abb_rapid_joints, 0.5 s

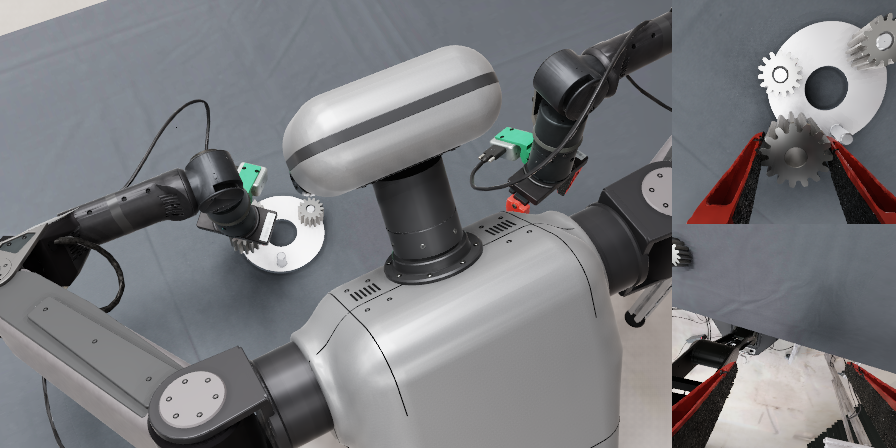R joints 35 112 -19 1 -88 77, 169 -281 177, -13 3 -99, 28 -96 -7, 98. L joints -19 152 -59 32 82 -51, 371 94 61, 14 -15 -98, -68 -74 2, 50. Camera -226 235 1188, 43 -21 -88, -44 -90 0
T_ROB_R: MoveAbsJ [35.3,112.2,-19.0,0.7,-88.3,77.3], vmax, fine, tool0;
T_ROB_R: g_MoveTo 98.0;
T_ROB_L: MoveAbsJ [-18.7,152.3,-59.3,31.8,82.3,-50.7], vmax, fine, tool0;
T_ROB_L: g_MoveTo 50.2;

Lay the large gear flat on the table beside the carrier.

T_ROB_L: MoveAbsJ [-17.4,142.9,-68.3,31.0,74.0,-37.5], vmax, fine, tool0;
T_ROB_L: g_MoveTo 8.6;
